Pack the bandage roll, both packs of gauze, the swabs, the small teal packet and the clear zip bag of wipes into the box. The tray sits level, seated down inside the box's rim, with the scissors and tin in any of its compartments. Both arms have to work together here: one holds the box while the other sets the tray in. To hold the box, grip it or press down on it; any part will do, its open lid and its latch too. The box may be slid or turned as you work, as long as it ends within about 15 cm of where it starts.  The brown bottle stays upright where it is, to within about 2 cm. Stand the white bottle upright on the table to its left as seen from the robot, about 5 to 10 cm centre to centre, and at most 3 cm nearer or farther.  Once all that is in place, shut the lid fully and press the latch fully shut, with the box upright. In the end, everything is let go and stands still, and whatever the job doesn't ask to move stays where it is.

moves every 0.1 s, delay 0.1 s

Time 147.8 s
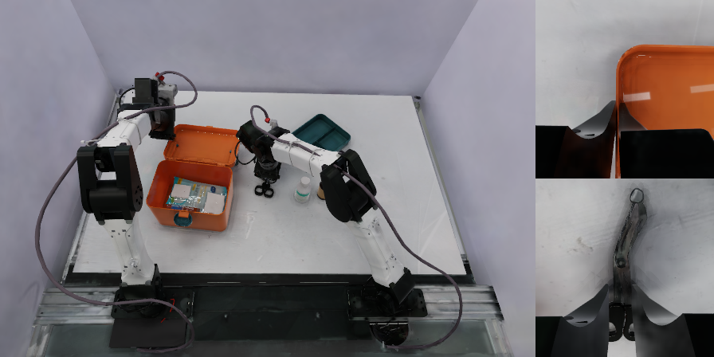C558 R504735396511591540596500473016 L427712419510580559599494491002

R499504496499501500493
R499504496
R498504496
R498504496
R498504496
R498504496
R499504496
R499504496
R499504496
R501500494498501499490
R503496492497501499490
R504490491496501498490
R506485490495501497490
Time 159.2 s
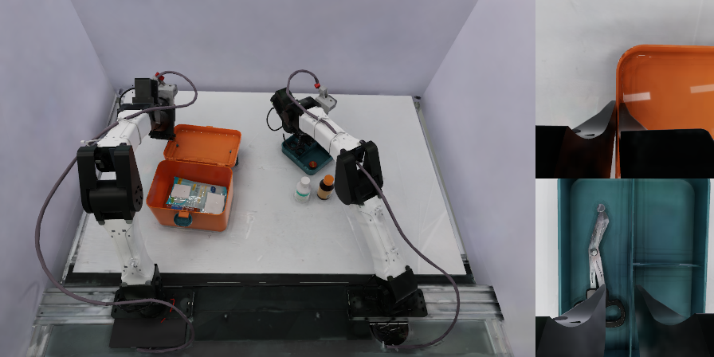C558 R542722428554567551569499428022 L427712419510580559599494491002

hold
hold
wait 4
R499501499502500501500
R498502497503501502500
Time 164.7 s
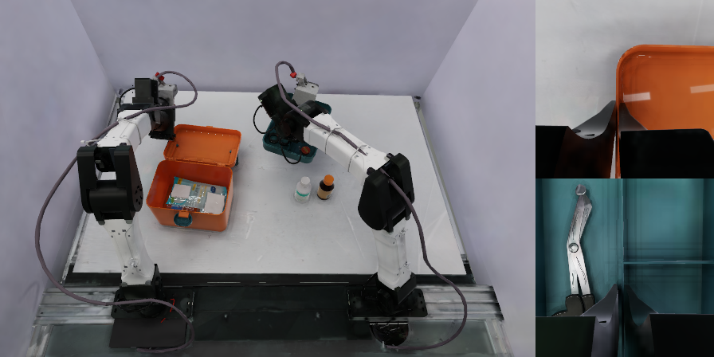C558 R518691409514565575598504479002 L427712419510580559599494491002

R423482467506425503499
R424485462506421503499
R424491457505419505499
R424495453503418508499
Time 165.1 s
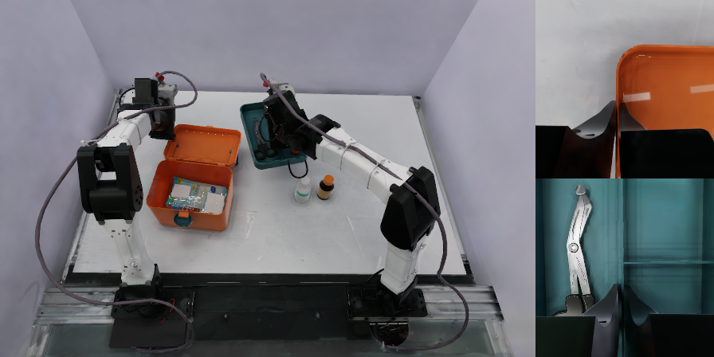C558 R504687398471566570594505534002 L427712419510580559599494491002

R425500451501422510499
R427503449499426511499
R427505455499436510499
R427509458498443509499
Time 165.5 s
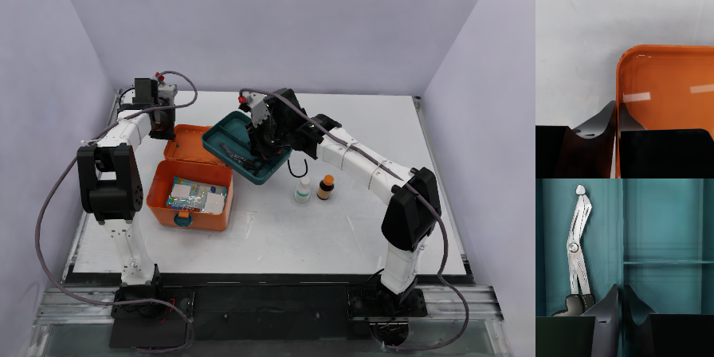C558 R488685386433564536554510583002 L427712419510580559599494491002

R428512461498456507499
R430512464498466506499
R432509467500478507499
R433507470501487507499
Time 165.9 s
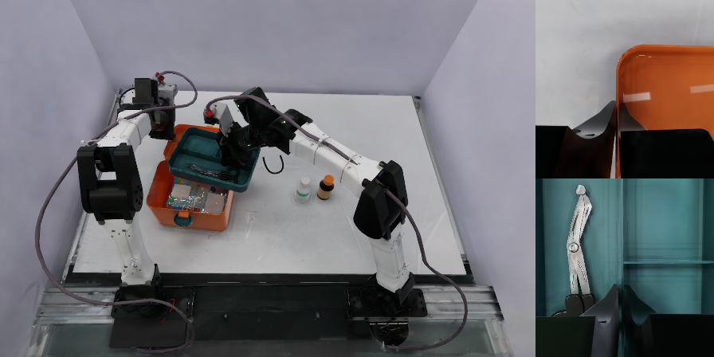C558 R466687376422562508519512597002 L427712419510580559599494491002

R449513474500490506499
R461518482499492505499
R476517494499494505499
R484513503499496505499
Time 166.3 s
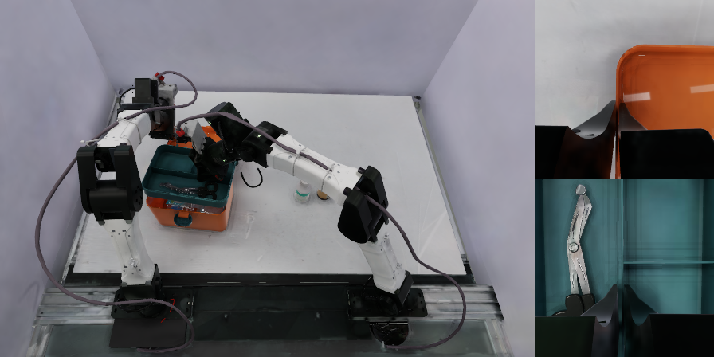C558 R455689366422562502511512599002 L427712419510580559599494491002

R487510506499497505499
R487509505499497506499
R487509505499496506499
R487510505499496506499
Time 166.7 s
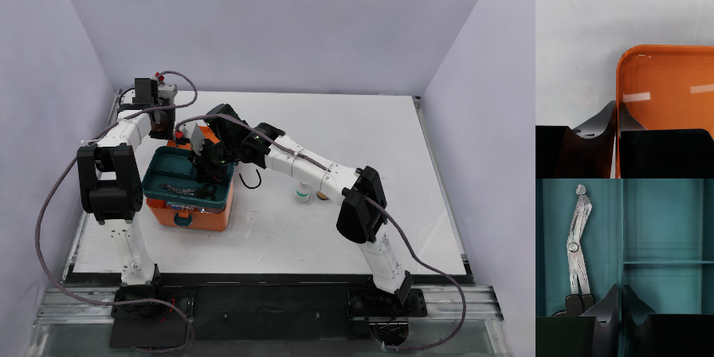C558 R455689366421562502511511599002 L427712419510580559599494491002

R489510503498496505499
R492508501498497504499
R495503499499497503499
R497499497499498502499
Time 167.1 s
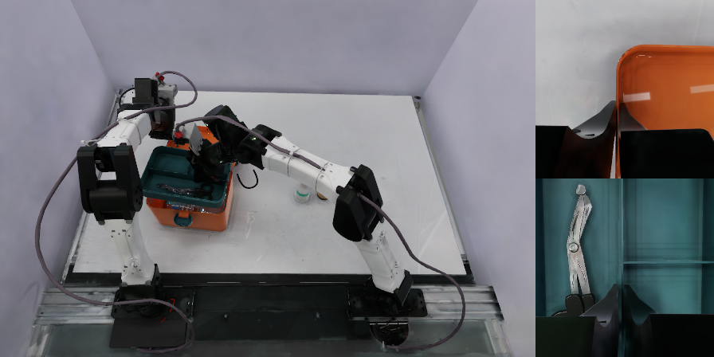C558 R452692367420560500510513599002 L427712419510580559599494491002

R498496498
R500498498
hold
hold
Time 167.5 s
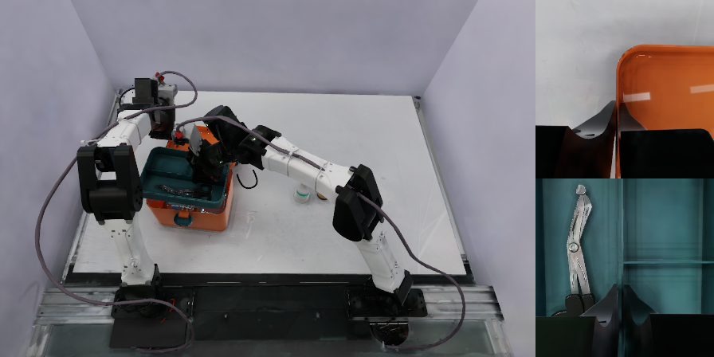C558 R452692367419558498507513599002 L427712419510580559599494491002

hold
R499503500
R498506500500500498499
R496510500
R495513499500499497499
R496512499
R497509500503500499499
